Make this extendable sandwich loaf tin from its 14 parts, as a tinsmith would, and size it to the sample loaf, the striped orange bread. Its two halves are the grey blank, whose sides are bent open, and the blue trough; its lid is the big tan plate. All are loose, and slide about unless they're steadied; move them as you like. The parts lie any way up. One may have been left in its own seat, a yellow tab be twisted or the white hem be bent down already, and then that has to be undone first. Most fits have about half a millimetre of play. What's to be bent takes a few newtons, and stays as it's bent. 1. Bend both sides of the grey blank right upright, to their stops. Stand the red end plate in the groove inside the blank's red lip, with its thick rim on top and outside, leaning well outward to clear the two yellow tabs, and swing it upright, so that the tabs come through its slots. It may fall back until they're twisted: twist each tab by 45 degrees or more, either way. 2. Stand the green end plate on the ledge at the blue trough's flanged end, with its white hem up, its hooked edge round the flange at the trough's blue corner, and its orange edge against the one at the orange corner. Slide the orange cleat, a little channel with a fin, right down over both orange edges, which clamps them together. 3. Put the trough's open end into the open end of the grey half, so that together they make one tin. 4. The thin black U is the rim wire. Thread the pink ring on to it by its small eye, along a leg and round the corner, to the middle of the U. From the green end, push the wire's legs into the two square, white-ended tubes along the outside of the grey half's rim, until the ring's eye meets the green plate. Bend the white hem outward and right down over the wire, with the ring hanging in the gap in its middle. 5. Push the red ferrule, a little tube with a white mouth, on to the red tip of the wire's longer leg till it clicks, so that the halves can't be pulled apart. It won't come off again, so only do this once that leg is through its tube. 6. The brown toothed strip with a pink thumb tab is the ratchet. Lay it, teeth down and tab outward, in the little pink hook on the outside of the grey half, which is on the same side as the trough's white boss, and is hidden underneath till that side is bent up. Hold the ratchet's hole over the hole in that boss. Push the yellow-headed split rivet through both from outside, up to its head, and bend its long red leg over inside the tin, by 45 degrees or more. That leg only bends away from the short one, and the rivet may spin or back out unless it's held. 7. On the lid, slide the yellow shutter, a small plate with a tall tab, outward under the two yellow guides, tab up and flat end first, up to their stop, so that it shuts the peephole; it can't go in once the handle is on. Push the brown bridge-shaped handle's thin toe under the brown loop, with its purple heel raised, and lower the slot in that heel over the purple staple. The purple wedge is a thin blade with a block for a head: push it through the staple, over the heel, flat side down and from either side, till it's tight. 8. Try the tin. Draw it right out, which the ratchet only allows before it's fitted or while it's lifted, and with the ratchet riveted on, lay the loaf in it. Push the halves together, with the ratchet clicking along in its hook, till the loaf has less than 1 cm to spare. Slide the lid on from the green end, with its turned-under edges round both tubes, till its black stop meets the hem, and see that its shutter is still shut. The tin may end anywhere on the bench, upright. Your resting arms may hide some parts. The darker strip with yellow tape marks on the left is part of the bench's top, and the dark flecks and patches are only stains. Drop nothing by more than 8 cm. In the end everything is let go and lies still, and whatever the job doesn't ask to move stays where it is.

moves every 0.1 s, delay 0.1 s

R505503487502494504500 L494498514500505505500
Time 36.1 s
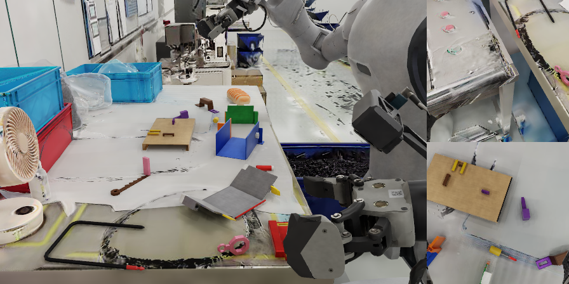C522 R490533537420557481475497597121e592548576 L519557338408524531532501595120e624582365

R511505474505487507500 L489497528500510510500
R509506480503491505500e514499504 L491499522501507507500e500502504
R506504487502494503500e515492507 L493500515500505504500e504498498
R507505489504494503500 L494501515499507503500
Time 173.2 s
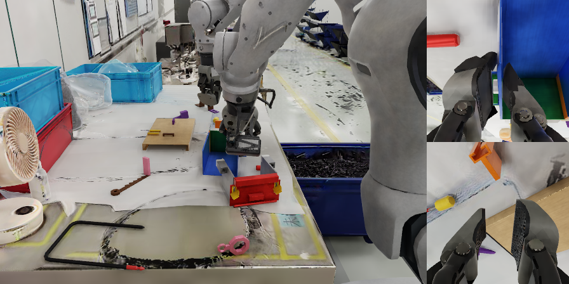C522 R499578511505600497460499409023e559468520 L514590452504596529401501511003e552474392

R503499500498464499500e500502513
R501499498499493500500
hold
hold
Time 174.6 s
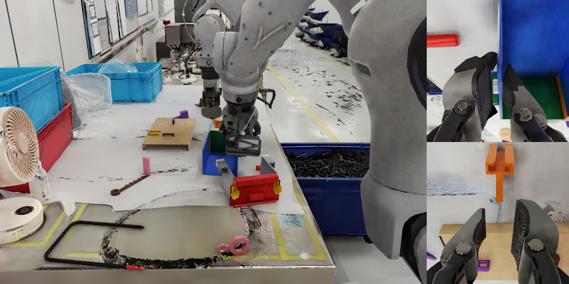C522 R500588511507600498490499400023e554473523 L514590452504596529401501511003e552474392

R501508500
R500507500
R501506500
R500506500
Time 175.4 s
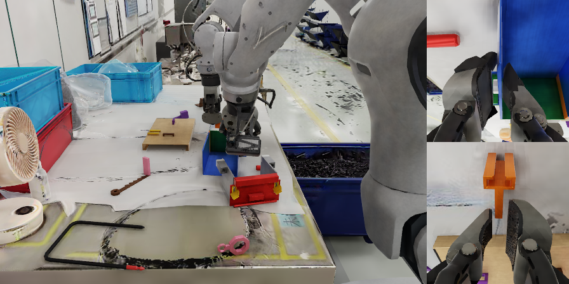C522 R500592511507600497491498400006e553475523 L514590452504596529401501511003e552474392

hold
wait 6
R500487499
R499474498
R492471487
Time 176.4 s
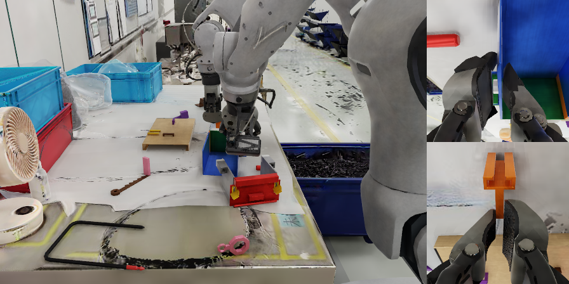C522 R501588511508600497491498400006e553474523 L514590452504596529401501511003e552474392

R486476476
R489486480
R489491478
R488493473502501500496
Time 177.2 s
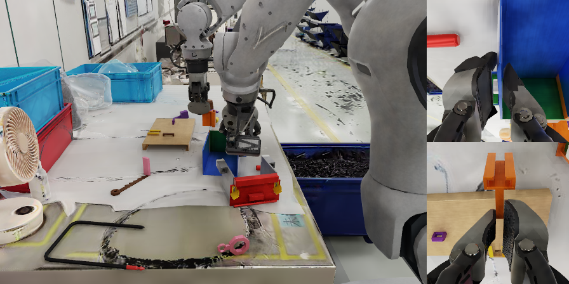C522 R490578491507600498490499401006e551476511 L514590452504596529401501511003e552474392

R487494471501500500496
R490495475
R492496478
R493497483
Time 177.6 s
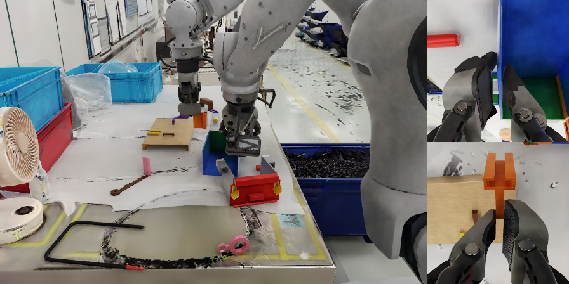C522 R485576481507600499489500401006e548479505 L514590452504596529401501511003e552474392

R494497486
R497498492
R502501495
R505504497
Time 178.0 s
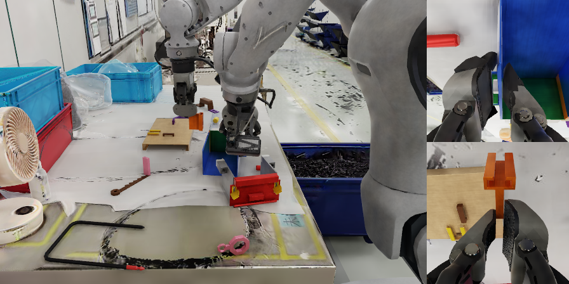C522 R484576477507600499489500401006e547481502 L514590452504596529401501511003e552474392

R505504497e499500505
R504503498e499500505
R504503498
R505504498
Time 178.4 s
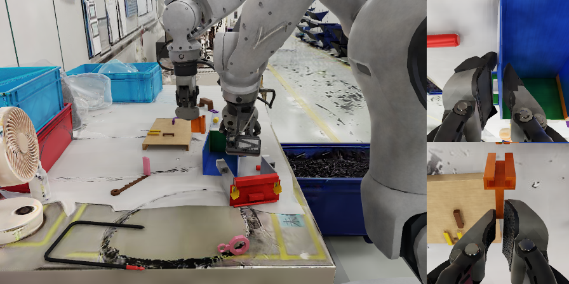C522 R485578476507600499490500401006e547481503 L514590452504596529401501511003e552474392

R504502498501500500496
R503501499
hold
hold
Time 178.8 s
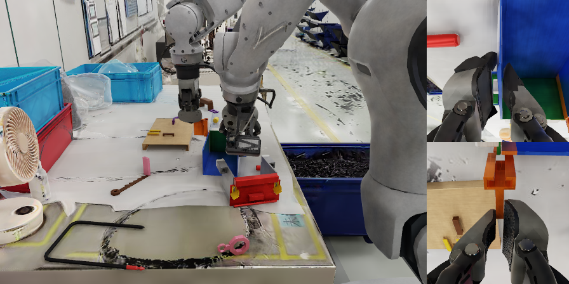C522 R487579476508600500490501401006e547481503 L514590452504596529401501511003e552474392

R499498500
R499498500
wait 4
R501501500500501501496
R502502500500502502496
R503502499
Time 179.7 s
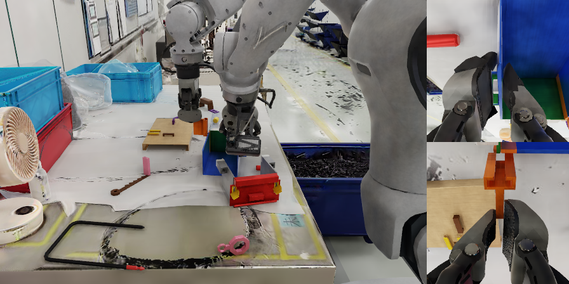C522 R487579476506600500488501401006e548481503 L514590452504596529401501511003e552474392

hold
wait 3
R500501500
R500503500
R500504500
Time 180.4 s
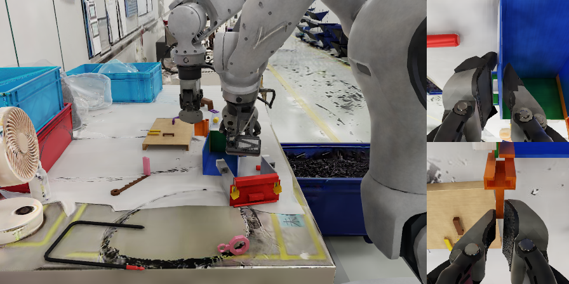C522 R487579476505600500488501401006e548480503 L514590452504596529401501511003e552474392

R500505500
R501506500
R501507501
R501507501
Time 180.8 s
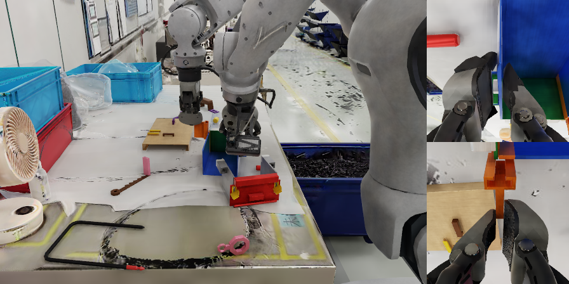C522 R487581476505600500488501401006e548481503 L514590452504596529401501511003e552474392

R501506500
R500506500
R500507500
R500508500
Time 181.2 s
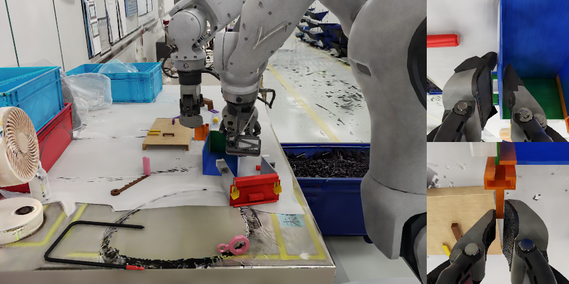C522 R487583476505600500488501401006e547482503 L514590452504596529401501511003e552474392

R500505500
R500505500
R500506500
R500508500
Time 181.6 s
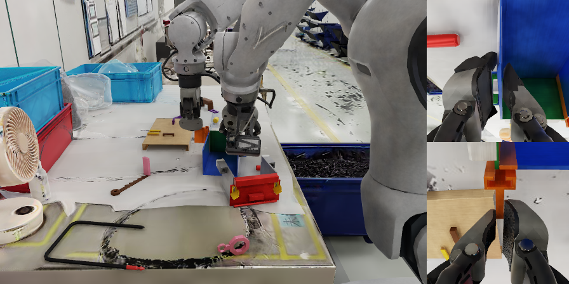C522 R487585476505600500488501401006e546483503 L514590452504596529401501511003e552474392

R500506500
R500505500
R500506500
R500507500
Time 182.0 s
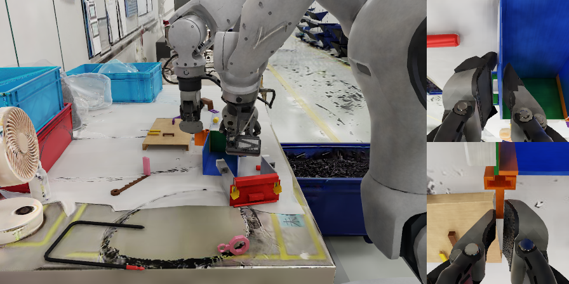C522 R487587476505600500488501401006e546484503 L514590452504596529401501511003e552474392

R500506500
R500505500
R500506500
R500507500
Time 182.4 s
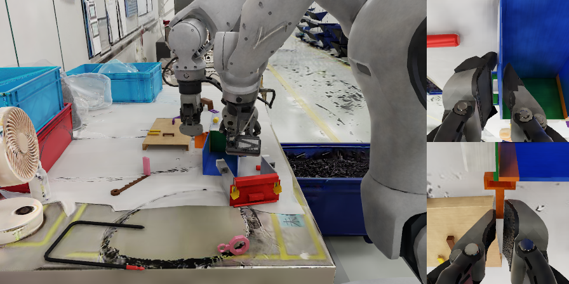C522 R487589476505600500488501401006e545485503 L514590452504596529401501511003e552474392

R500507500
R500506500
R500505500
R500505500
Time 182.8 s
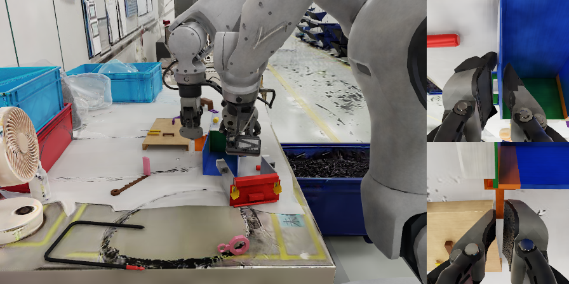C522 R487590476505600500488501401006e544486503 L514590452504596529401501511003e552474392

R500504500
R500502500
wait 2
R500501500500500500514
R500501500500500500513
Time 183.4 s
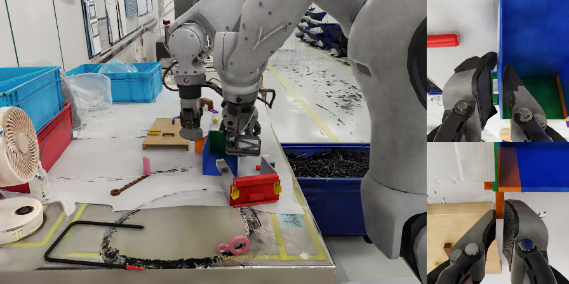C522 R487591476505600500488501401007e544486503 L514590452504596529401501511003e552474392

R500501500500500500510
hold
hold
hold
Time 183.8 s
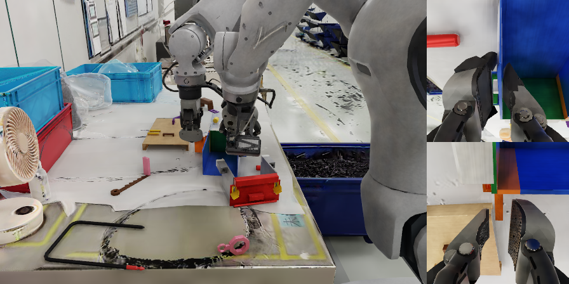C522 R487591476506600500488500401017e545486503 L514590452504596529401501511003e552474392

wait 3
R500490500
R500481500
R501474500498504498500
R504473500495507496500
R506478501492510495500
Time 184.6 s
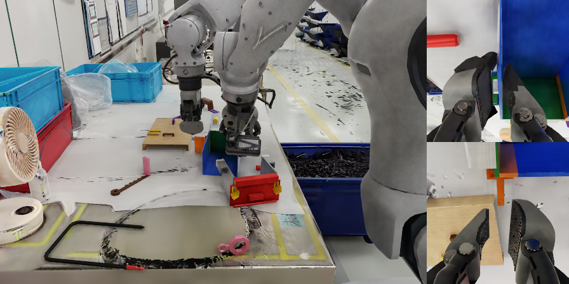C522 R488583476509600496483498401017e546483505 L514590452504596529401501511003e552474392

R508484501490513493500
R511489502489514492500
R510490502489514492500
R511491502489514492500
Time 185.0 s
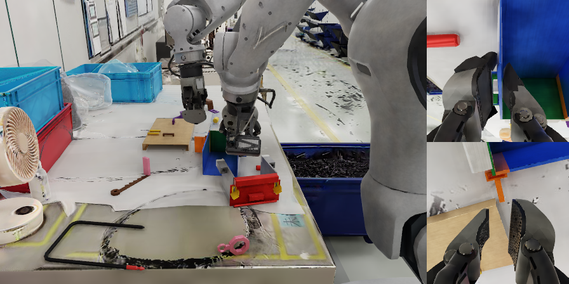C522 R491578477516597480464486408017e547481513 L514590452504596529401501511003e552474392

R511492502489514492500
R511495502489513492500
R510496502489513492500
R511498503489514491500
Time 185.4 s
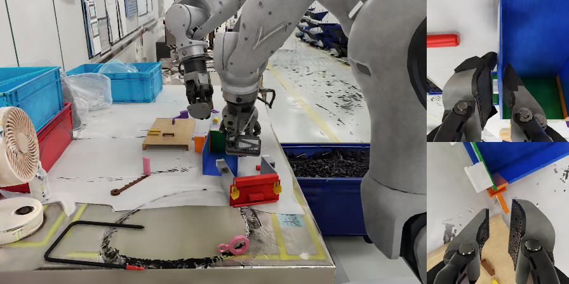C522 R495576477521590461445478419017e548481523 L514590452504596529401501511003e552474392

R511498503489514491500
R511499504490514491508
R511500504490514491508
R511500504490514492512
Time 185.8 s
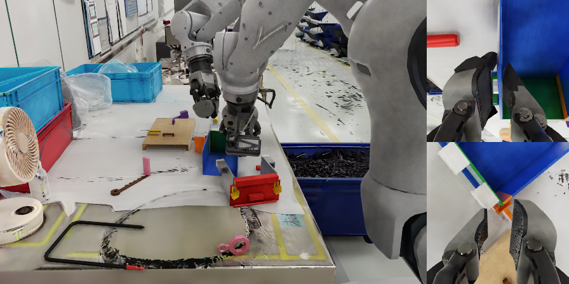C522 R499576478521580444428474436024e550483532 L514590452504596529401501511003e552474392

R511500504489514492508
R511500504489514491509
R511501504489514491505
R511502503489514492500
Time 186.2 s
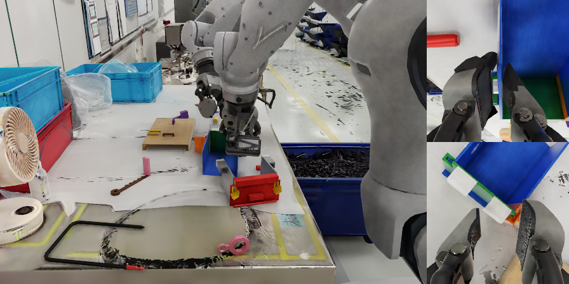C522 R503576479517567428414475456035e552485542 L514590452504596529401501511003e552474392

R511502503490514492500
R511502504490514491500
R511503503489514491500
R511505504489514492500
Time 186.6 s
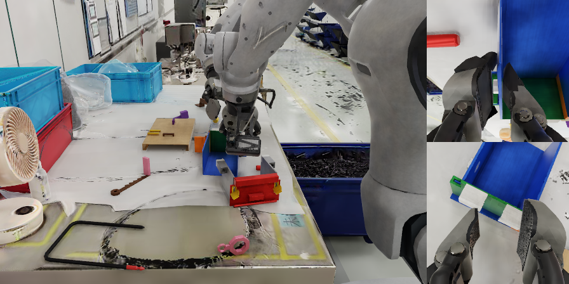C522 R507577480507554416405480478035e556488550 L514590452504596529401501511003e552474392

R512507503489513491500
R512509503490512491500
R510510503492511493500
R508508502493509494500
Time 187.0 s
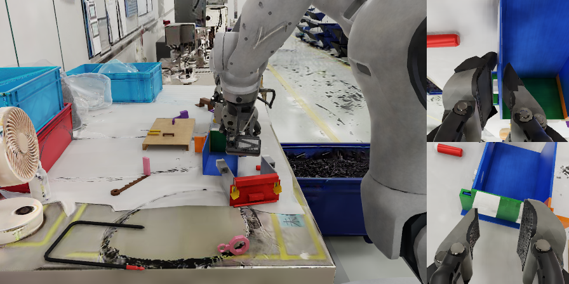C522 R511580481497542409401488498035e559493557 L514590452504596529401501511003e552474392

R505504501496505497500e505510511
R504503501497504497500e505509510
R503502500496504497500
R504504500495505497500
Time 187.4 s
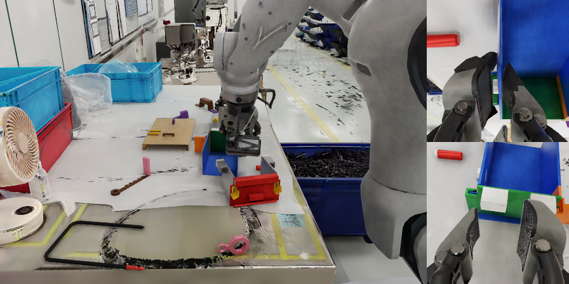C522 R513582482492537408400492505035e561496561 L514590452504596529401501511003e552474392

R505504500495505497500
R506504500495505496500
R504503500497504497500
R502501500
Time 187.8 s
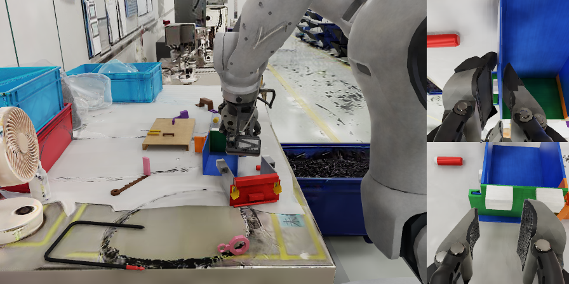C522 R514584482487532406401497512035e561499563 L514590452504596529401501511003e552474392

hold
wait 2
R500502495
R500503492499500499500
R500503490
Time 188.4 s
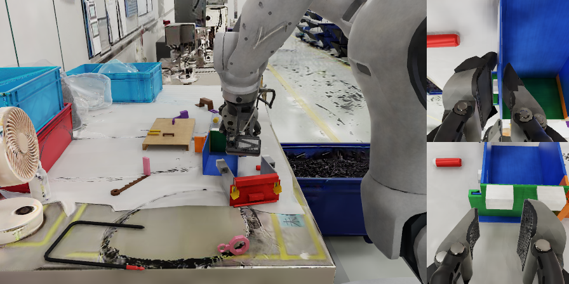C522 R514585481487532406401498513035e561500563 L514590452504596529401501511003e552474392

R499502491499499499500
R499501492
R500501495
R500501495
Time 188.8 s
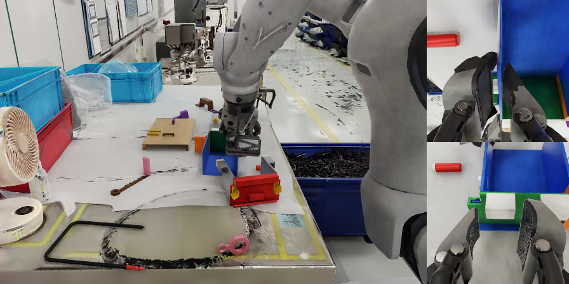C522 R514586478488531406401499513035e559501561 L514590452504596529401501511003e552474392

R499501494
R499501493
R500501495
R500500498499500500466
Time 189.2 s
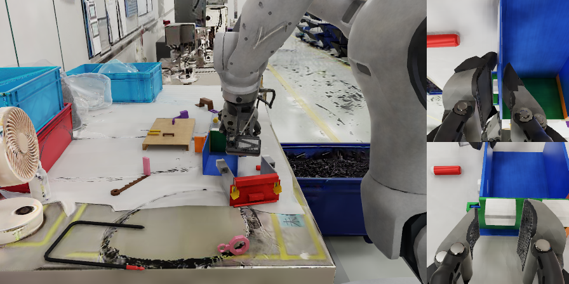C522 R514586477488531406401499513035e558501560 L514590452504596529401501511003e552474392

R500499499499500500466
R500499499500500500476
R500499499500500500476
R500499499500499500476
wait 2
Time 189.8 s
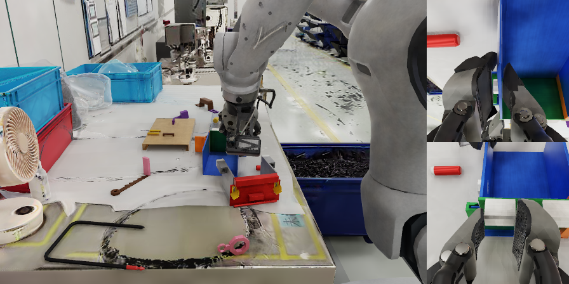C522 R513586477488531406401499512025e558500560 L514590452504596529401501511003e552474392

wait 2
R500499499506500500490
R500500500512500499490
R501499500515499499490
R501499501516499499490
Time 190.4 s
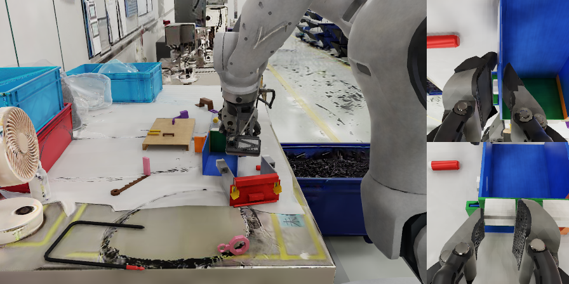C522 R513586476488543411401499512025e559495558 L514590452504596529401501511003e552474392

R501499501516499500490
R501498501516499500490e505477488
R501498500516499499490e505478487
R501498500515499499490
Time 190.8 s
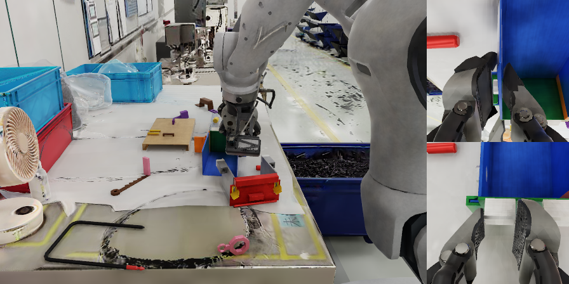C522 R513585477490562423401499512025e560485552 L514590452504596529401501511003e552474392

R501498500515499500490
R501498500516499500490
R501498500516499499490
R501498500516499499490
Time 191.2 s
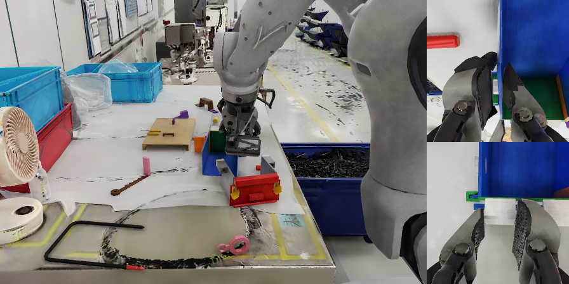C522 R513585477492578438401499512025e560477543 L514590452504596529401501511003e552474392

R501499499516499499490
R501499499516498499490e501486473
R500499499509498500490e501493486
hold
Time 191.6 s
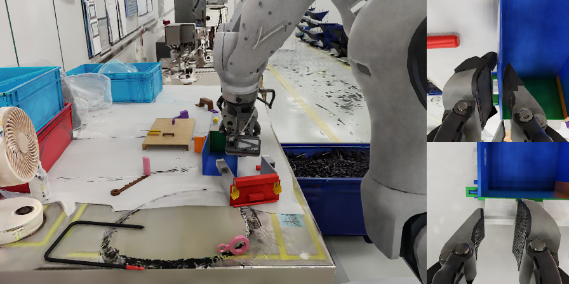C522 R513584477494588454401498511026e560471534 L514590452504596528401501511003e552474392

hold
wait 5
R501500499500500500514
R501500499500500500510
R501500499500500500508
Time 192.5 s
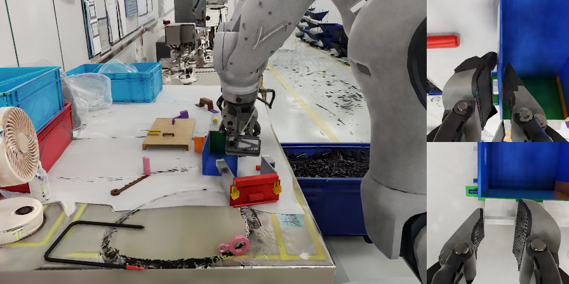C522 R513584476494589454401498510034e561470533 L514590453504596529401501511003e552474392

hold
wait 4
R500492504
R500484508
R499485509494501501500
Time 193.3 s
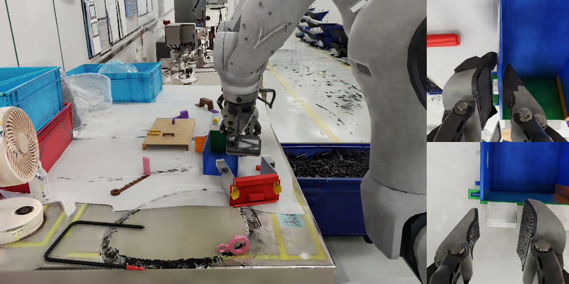C522 R514581477494589454400499509035e562471536 L514590453504596529401501511003e552474392

R499491507488501501500
R500498506484501500500
R500502504482501500500e502529545
R501504504481502500500e502535546
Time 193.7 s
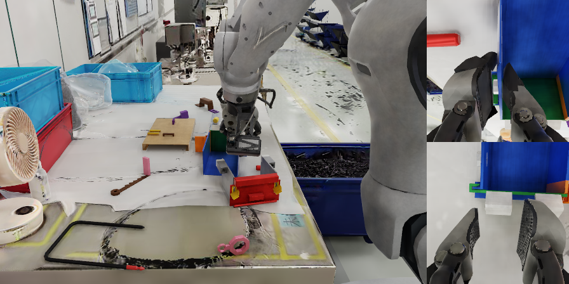C522 R514579479492578438400497509035e565475547 L514590453504596529401501511003e552474392

R500503502480502500500
R499503503481502500500
R500505505482502500500
R500505505482501500500
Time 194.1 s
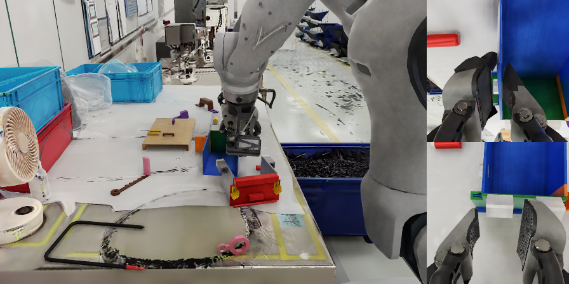C522 R514580480490558419401497510035e566488560 L514590453504596529401501511003e552474392

R500505504482501500500
R499505504482502500500e503539521
R500505504482502500500e502539517
R500504504481501500500
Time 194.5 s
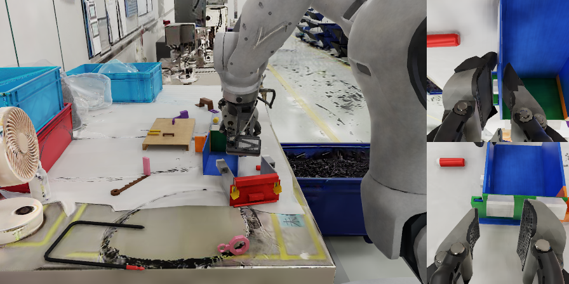C522 R514581481489535407401498511035e566501567 L514590453504596529401501511003e552474392

R500506504482501500500
R500507504490501500500
R501506503
hold
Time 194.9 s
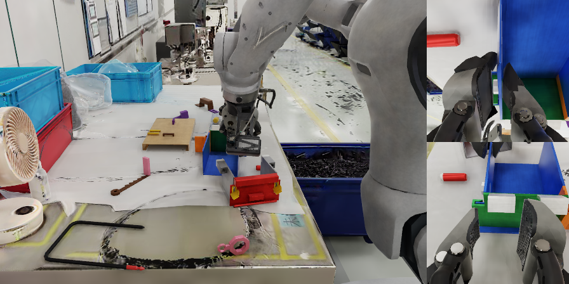C522 R514582482488519403401499512035e565510569 L514590453504596529401501511003e552474392

hold
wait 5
R499501496498500500500
R499502493496501500500
R501503494
